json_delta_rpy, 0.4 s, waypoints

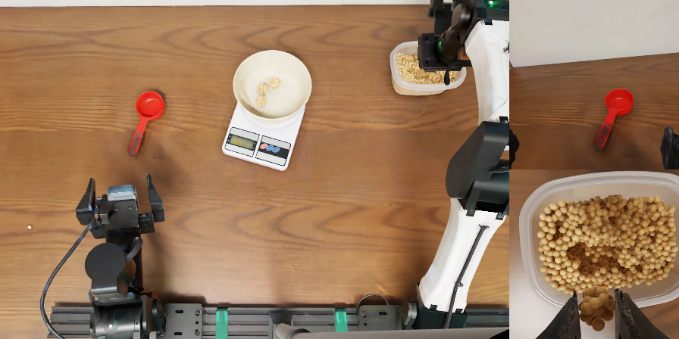R 518 -316 132, 29 -6 -96, 0 -100 6, 20. L 238 290 177, 98 18 -13, 15 -97 -17, 90. Camera 22 43 905, 32 1 -95, 1 -100 -1

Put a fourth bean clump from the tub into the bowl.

{"right": {"position": {"x": -20.2, "y": 174.1, "z": 28.1}, "rotation": {"roll": 2.2, "pitch": -0.3, "yaw": 13.4}}, "left": {"position": {"x": 0.0, "y": -0.1, "z": 0.0}, "rotation": {"roll": 0.0, "pitch": -0.1, "yaw": 0.0}}}
